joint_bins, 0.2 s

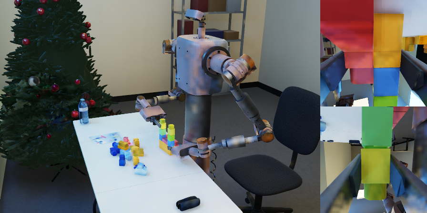R joints 92 -86 -97 -90 76 94 90, 218 -47 155, -18 93 -31, -98 -19 -1, 30. L joints -53 -84 115 -111 -73 49 -83, 181 59 49, 21 -94 -26, 98 22 0, 63. Camera 863 1675 945, -32 -88 -34, -94 35 0

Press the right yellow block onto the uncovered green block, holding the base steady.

128 128 127 130 128 127 126 51 128 128 128 128 128 128 128 147
